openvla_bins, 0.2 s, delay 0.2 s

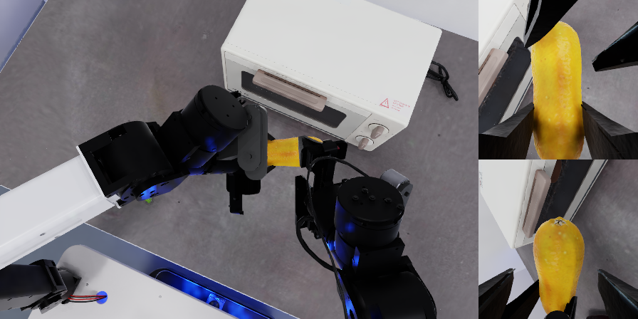R 95 4 517, -24 -59 77, 5 78 62, 75. L 44 -10 537, 67 -1 74, 1 100 0, 41. Camera 759, -1 -23 -97

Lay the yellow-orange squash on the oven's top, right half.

127 126 132 128 128 128 203 128 128 128 128 128 128 70
